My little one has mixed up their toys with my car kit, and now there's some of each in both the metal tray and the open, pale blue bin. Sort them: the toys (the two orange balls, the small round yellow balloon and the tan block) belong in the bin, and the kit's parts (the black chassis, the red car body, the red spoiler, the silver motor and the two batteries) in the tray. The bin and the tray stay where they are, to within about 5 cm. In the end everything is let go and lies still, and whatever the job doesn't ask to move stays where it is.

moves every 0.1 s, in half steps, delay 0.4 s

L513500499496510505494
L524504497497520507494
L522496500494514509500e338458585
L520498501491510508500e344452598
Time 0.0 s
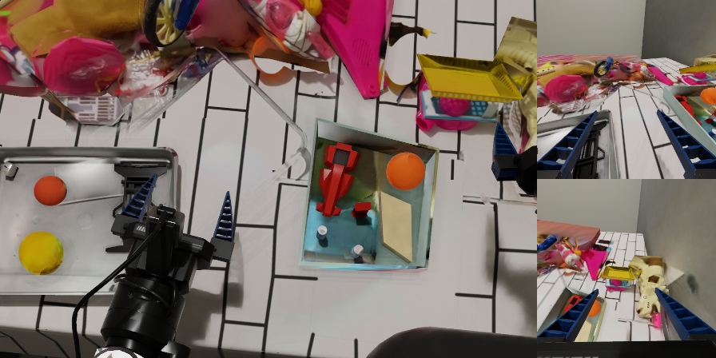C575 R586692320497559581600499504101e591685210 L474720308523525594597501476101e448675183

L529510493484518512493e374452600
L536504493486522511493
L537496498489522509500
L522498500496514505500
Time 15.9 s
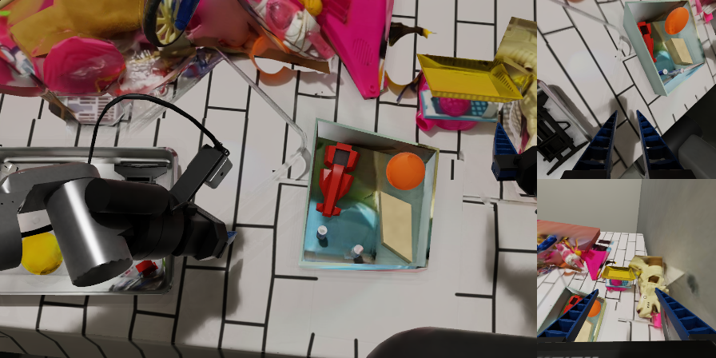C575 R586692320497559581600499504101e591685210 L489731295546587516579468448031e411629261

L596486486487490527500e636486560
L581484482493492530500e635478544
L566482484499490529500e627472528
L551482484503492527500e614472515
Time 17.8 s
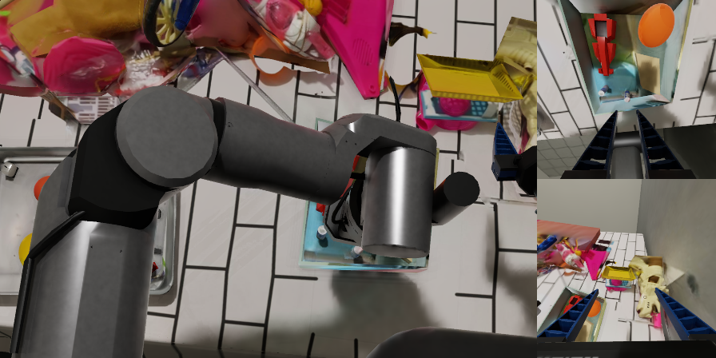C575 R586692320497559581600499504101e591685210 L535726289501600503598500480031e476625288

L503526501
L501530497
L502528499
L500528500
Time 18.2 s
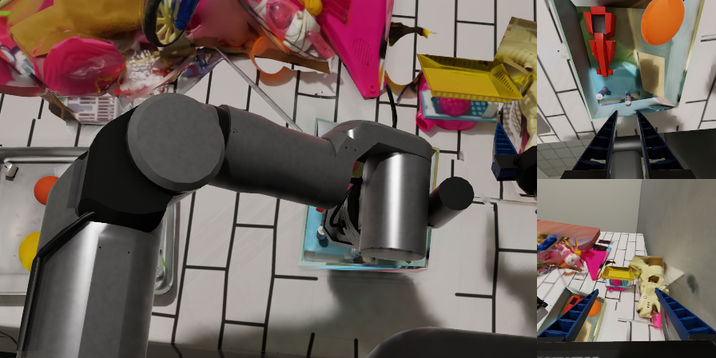C575 R586692320497559581600499504101e591685210 L535731289501600503598500480032e477628287

L500530500
L500530500e500534493
L500522500e497532492
L502520496
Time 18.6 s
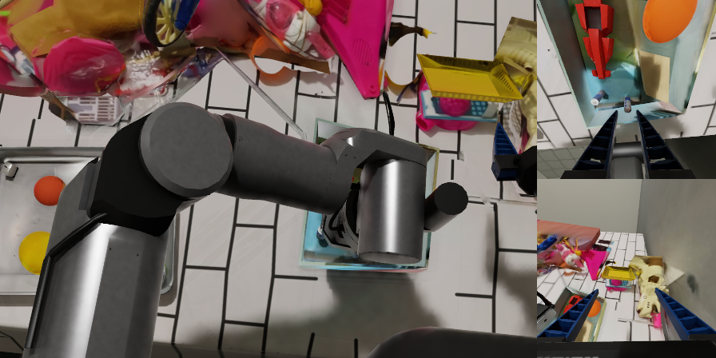C575 R586692320497559581600499504101e591685210 L535736289501600503598500480032e478632287

L503522498
L502516499500500500468
L500506500501500502468
L501500502500500500482
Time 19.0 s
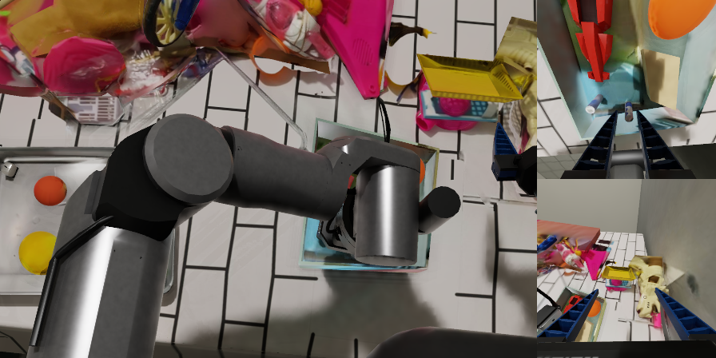C575 R586692320497559581600499504101e591685210 L534741289501600503598500480032e478636286

L501500502500500500487
L500500500502500499487
L500500500502500499487
L500482500
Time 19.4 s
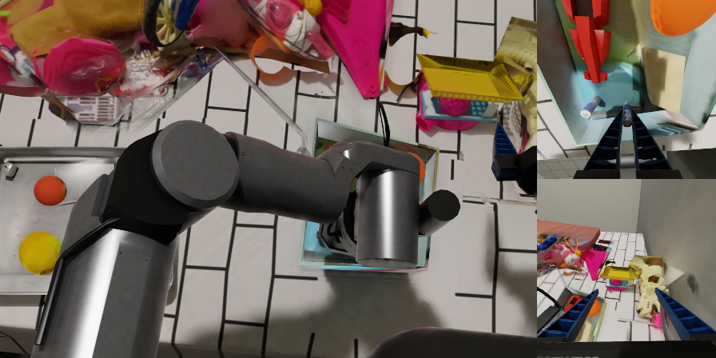C575 R586692320497559581600499504101e591685210 L535743289500600503598501480014e479638285

L500462500
L504432502
L503414501
L502422503
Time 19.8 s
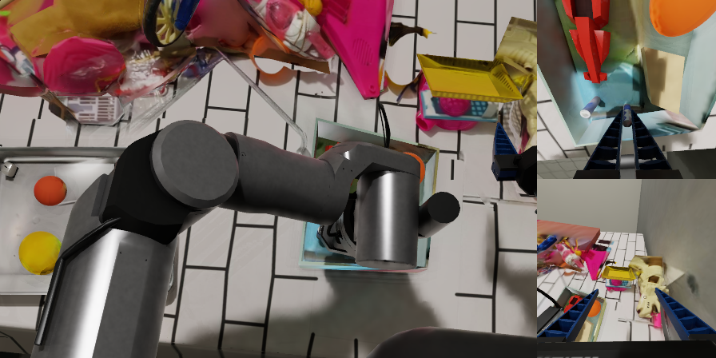C575 R586692320497559581600499504101e591685210 L534742289500600504598500480013e478636286

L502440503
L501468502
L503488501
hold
